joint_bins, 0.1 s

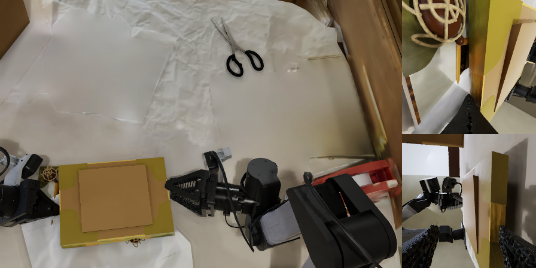R joints 12 105 17 64 -62 67, 260 -101 65, 24 95 -20, -1 -21 -98, 70. L joints -10 93 39 -24 47 -19, 238 138 31, 0 -75 -67, 4 -67 75, 0. Camera 5 -12 857, 43 -18 -89, -8 -98 16

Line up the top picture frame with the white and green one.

126 128 129 121 124 122 190 128 128 128 128 128 128 0
